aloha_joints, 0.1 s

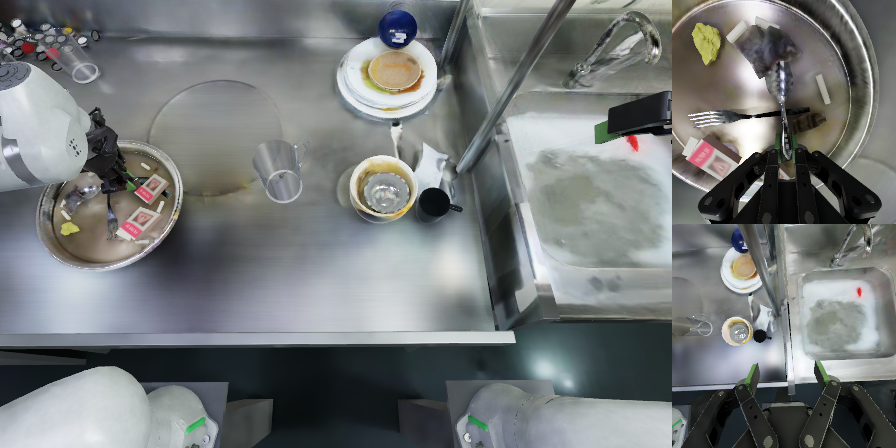R joints -3 -63 -8 -161 -4 125 -5, 343 -362 379, 47 1 -89, -2 -100 -2, 88. L joints 27 25 -6 -132 11 163 -90, 515 498 9, 10 6 -99, 97 21 11, 18. Camera 74 3 699, 43 -1 -90, -1 -100 0
[0.474, 0.432, -0.099, -2.310, 0.186, 2.846, -1.563, 0.21, -0.050, -1.108, -0.141, -2.808, -0.067, 2.177, -0.086, 1.00]

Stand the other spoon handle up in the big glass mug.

[0.488, 0.383, -0.133, -2.316, 0.154, 2.792, -1.552, 0.00, -0.050, -1.108, -0.141, -2.808, -0.067, 2.177, -0.086, 1.00]
